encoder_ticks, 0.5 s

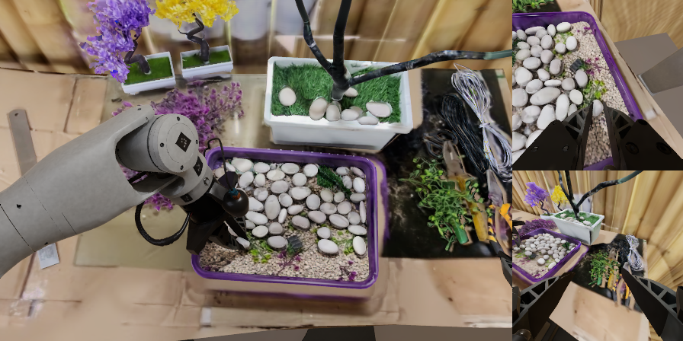R joints -124 -78 153 -120 0 28 82, 255 -409 175, 75 31 -59, 38 -93 0, 82. L joints 42 -55 -18 -91 -6 24 -74, 297 -1 51, -34 -43 -84, -90 40 16, 19. Camera 110 -20 827, 38 -1 -92, -2 -100 0
638,1166,3792,682,2046,2367,2977,82,2529,1426,1846,1008,1975,2326,1209,19

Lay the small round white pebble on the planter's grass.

638,1166,3792,682,2046,2367,2977,82,2482,1447,1875,980,1927,2341,1217,12
